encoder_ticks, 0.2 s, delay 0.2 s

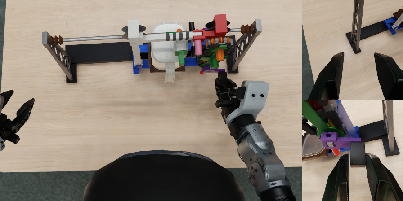R joints -6 -17 14 8 39 4 6, 288 -137 88, 86 25 -44, 8 -92 -38, 17. L joints 28 53 32 -26 -47 30 -27, 223 265 200, 76 -31 -57, -36 -93 2, 38. Camera 109 20 821, 18 0 -98, 2 -100 0
1981,1851,2207,2141,2489,2095,2112,17,2365,2647,2412,1748,1516,2391,1735,38

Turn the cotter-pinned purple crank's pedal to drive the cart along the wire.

1961,1885,2217,2224,2464,2052,2127,0,2365,2647,2412,1748,1516,2391,1735,39
